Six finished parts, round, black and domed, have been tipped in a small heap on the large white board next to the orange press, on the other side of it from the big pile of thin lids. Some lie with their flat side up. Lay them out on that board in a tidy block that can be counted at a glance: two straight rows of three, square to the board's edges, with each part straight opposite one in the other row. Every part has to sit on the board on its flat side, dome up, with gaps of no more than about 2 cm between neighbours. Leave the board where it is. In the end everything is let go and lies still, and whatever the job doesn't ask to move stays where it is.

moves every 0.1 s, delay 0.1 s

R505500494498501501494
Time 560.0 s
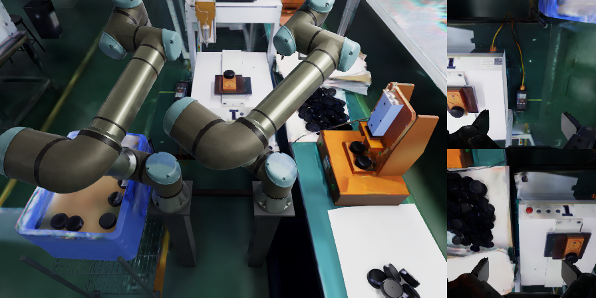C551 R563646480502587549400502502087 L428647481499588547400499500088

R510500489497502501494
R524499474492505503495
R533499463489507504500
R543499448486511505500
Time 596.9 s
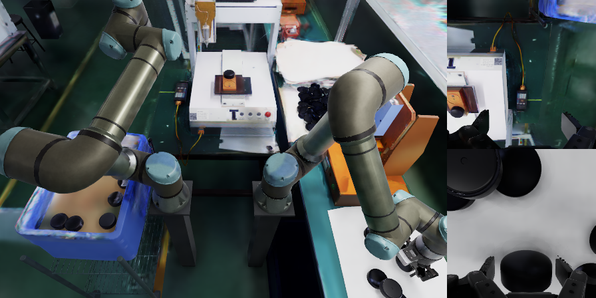C551 R656747320518598506470500595075 L428647481499588547400499500088

R502500501511500462500
R501501501511500465500
R501501501507500476500
R501501500505500484500
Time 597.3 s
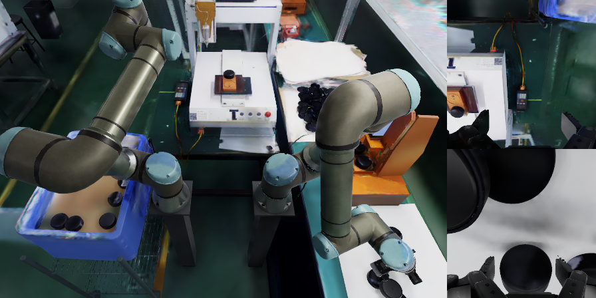C551 R657747320560577519470500595075 L428647481499588547400499500088

R501501500502500493460
R500501500501500497460
R500501501500500499460
R500501501500500500460
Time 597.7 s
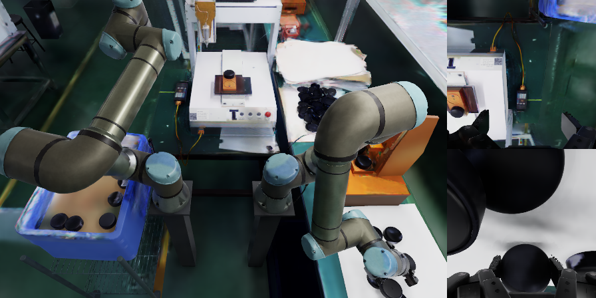C551 R657747320568570521470501595061 L428647481499588547400499500088

R500501501500500500460
R500501500500500500460
hold
R500496500501500501490
R499491501
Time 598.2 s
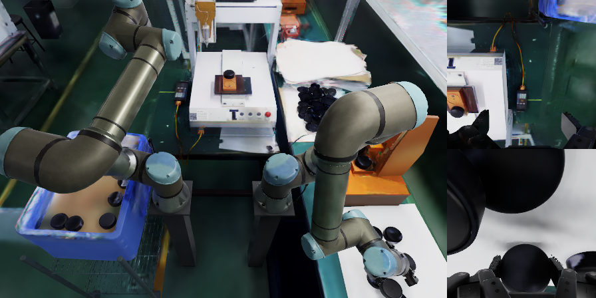C551 R657747320568570521470501595061 L428647481499588547400499500088

R494485504504502508490
R489482508506504513490
R481483515510507523490
R475487520512509528490
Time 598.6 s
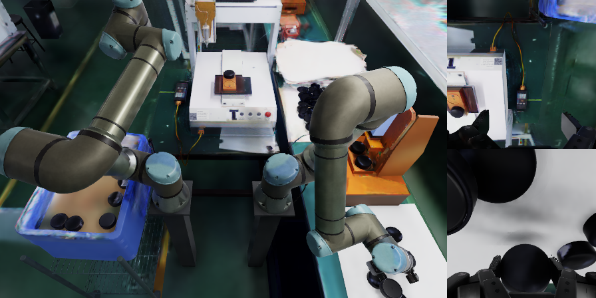C551 R654742323560576524473491596061 L428647481499588547400499500088

R471491523514513535490
R470493523514515538490
R470494523512517541490
R470495523510516542490
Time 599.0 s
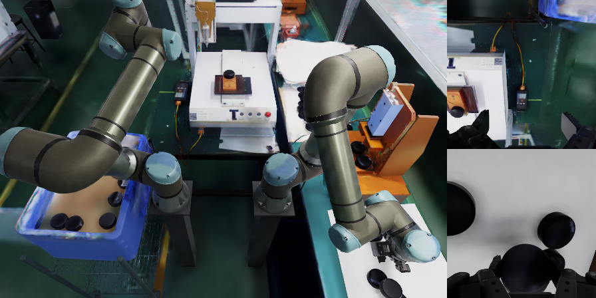C551 R644739331527591531498468595061 L428647481499588547400499500088

R470496523507517542490
R471498523505517543490
R470501524502516543490
R469503524501515543490
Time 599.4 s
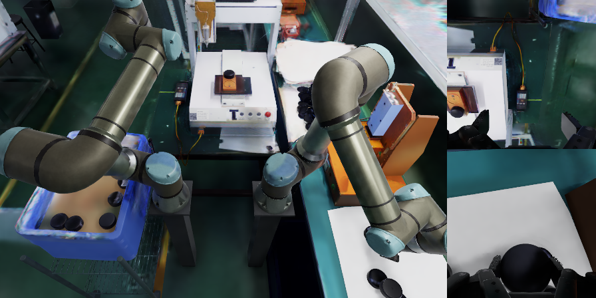C551 R633737339484591538536469588061 L428647481499588547400499500088

R469509524499513538490
R472512522497511534490
R480514516497507523490
R487513510498504515490
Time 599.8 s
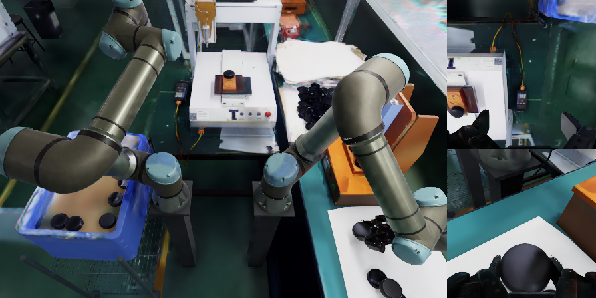C551 R622740348451576542558493581061 L428647481499588547400499500088

R495508504499502506490
R498504502
hold
hold
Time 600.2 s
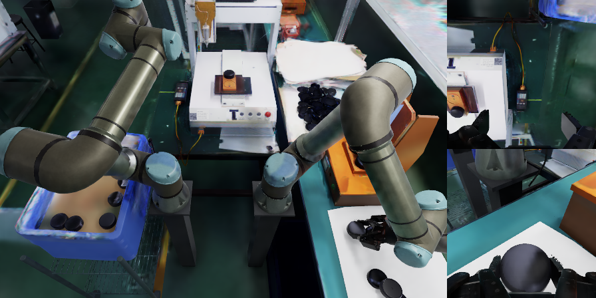C551 R620743350445572543561500579061 L428647481499588547400499500088

hold
R500505500
R500510500
R500516500
R500519500
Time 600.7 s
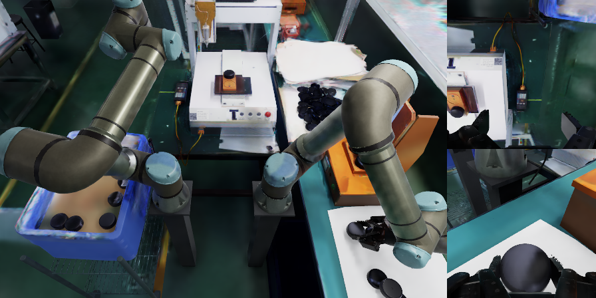C551 R620745349445572542561500579061 L428647481499588547400499500088

R500515500
R500510501
R500504501500500499514
R500503501500500499508
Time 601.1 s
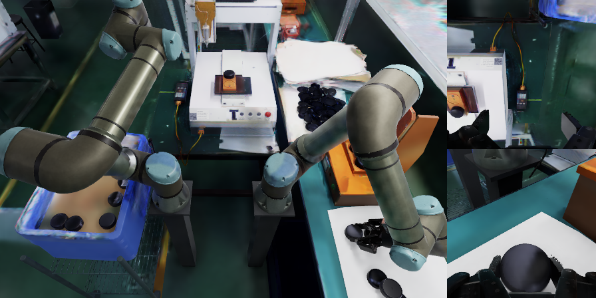C551 R620750349445572542561500579061 L428647481499588547400499500088

R500501500500500499508
hold
hold
hold
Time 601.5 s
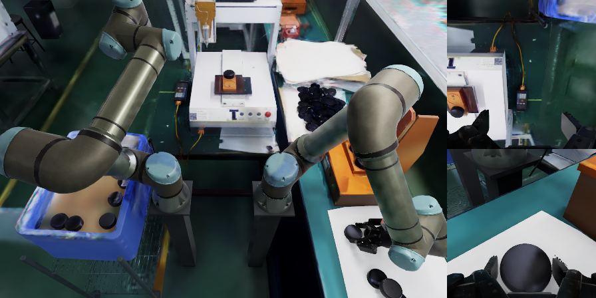C551 R620750349445572542561499579068 L428647481499588547400499500088

R502494498
R505487496
R512475485500501500513
R516468476500501500513
R520469455501503499512
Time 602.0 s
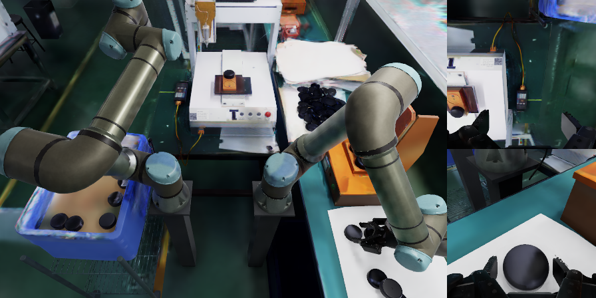C551 R622744346446572543561499579075 L428647481499588547400499500088

R520474441501505498500
R521481429501507497500
R520483430501507497500
R519485430502507497500
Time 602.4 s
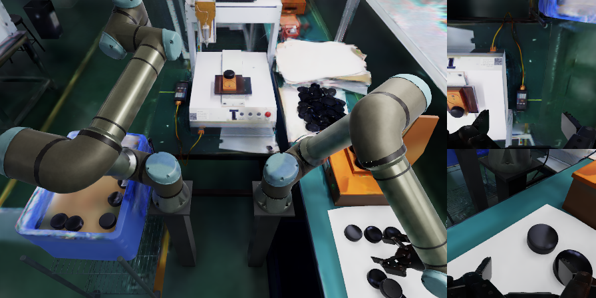C551 R630735325451573547566497575082 L428647481499588547400499500088

R519485430502507498500
R517487435502506498500
R516488441501505499500
R510492459501503499500
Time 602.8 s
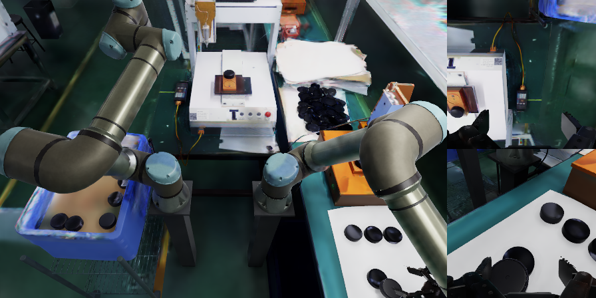C551 R636729301457574552572493569082 L428647481499588547400499500088

R507495473
R503499490
R502500495
hold
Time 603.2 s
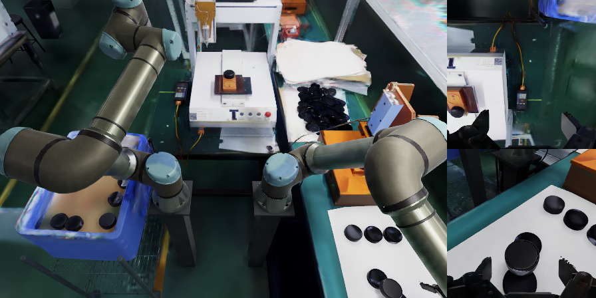C551 R639727291458574553573493568082 L428647481499588547400499500088

hold
R497507502
R495513505
R489525512499499498500
R486532516499498497500
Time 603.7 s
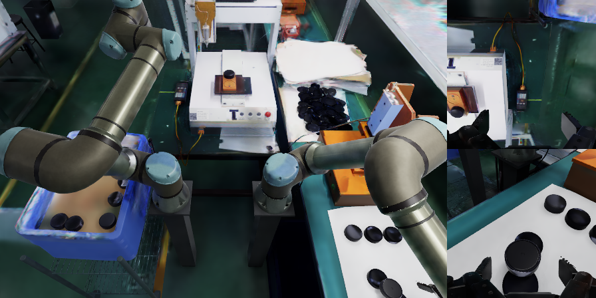C551 R638731293458574553573492568082 L428647481499588547400499500088

R485531518499498498500
R487525515
R491515511
R494509507
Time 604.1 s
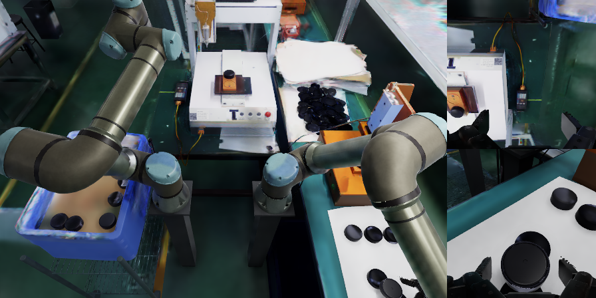C551 R633741299459575552572491569082 L428647481499588547400499500088

R498503503499500500460
R499501501499500500460
R500500500500500500460
R500499500500500500460
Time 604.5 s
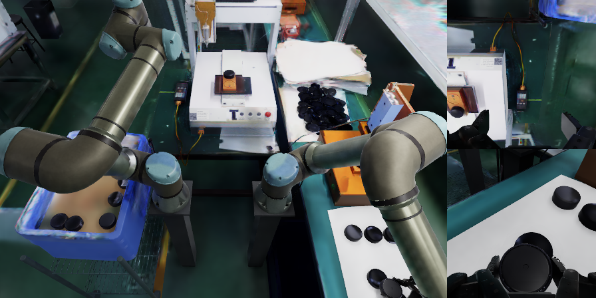C551 R632743300459575552572492569063 L428647481499588547400499500088

R500499500500500500460
R500500500500500500460
R500500500500500500460
R500494500
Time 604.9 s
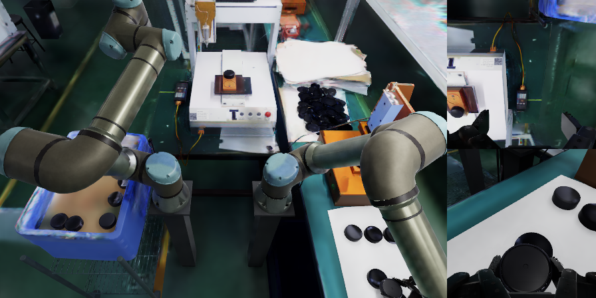C551 R632743300459575552572492569061 L428647481499588547400499500088

R500489500
R501480500502497492490
R502476500503493484490
R508478504505485470490
R514483508506480461490
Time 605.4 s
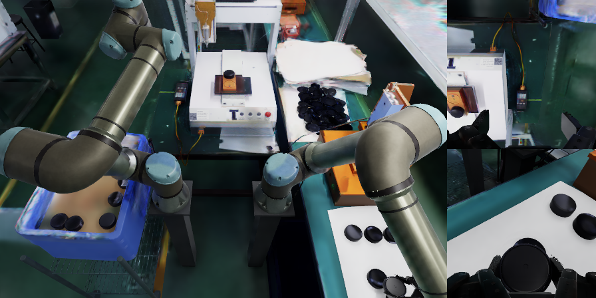C551 R632736300466578552566481573061 L428647481499588547400499500088

R519490511505475452490
R520493512503473450490
R521498512498472449490
R521499512495471449490
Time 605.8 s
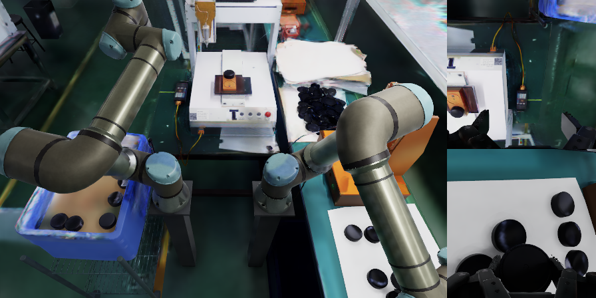C551 R638733303494586551527452584061 L428647481499588547400499500088

R521503511490472449490
R520506511487472449490
R518512510485476454490
R515515509484478458490
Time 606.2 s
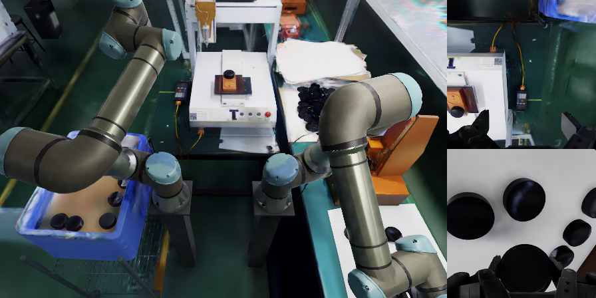C551 R646734308537581547460468586061 L428647481499588547400499500088

R510514505487486471490
R506512503491491480490
R502507501497497492490
R501504501499498497490
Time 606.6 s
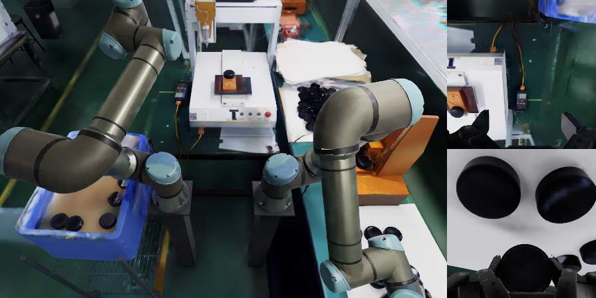C551 R650739310556571543440499580061 L428647481499588547400499500088

hold
hold
hold
hold
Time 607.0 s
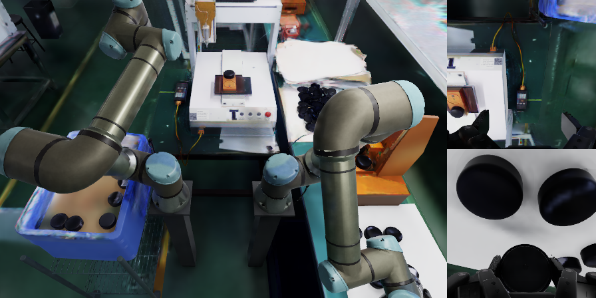C551 R650739310556570544439500579061 L428647481499588547400499500088

hold
R500505500
R500509500
R500516500
R500518501
R500515501
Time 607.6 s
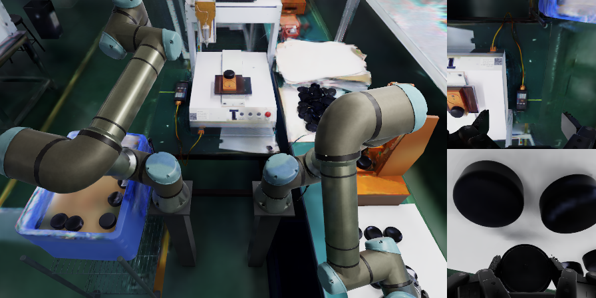C551 R650743310556570544439500579061 L428647481499588547400499500088

R500510501
R500505500500500500514
R500503501500500500514
R500501500500500500514
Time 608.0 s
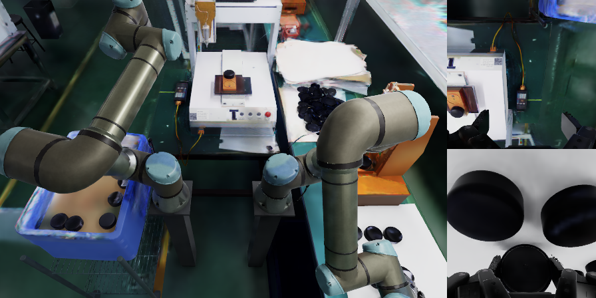C551 R650746310556570544439500579064 L428647481499588547400499500088

R500500500500500500508
hold
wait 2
R500500500497500503500
R500500500495500506500
